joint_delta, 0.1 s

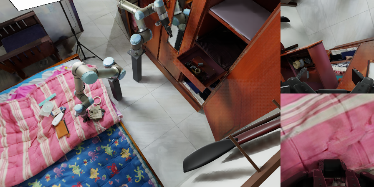R joints -2 -44 117 -163 -90 -132, 115 -727 18, 0 0 -100, -65 76 0, 34. L joints 78 -129 114 -110 -86 -66, 366 286 639, 58 -4 -82, -67 55 -50, 88. Camera 976 -817 1888, -30 33 -89, 75 66 -1

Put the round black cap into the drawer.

R500493499508500500466 L500500500500500500499
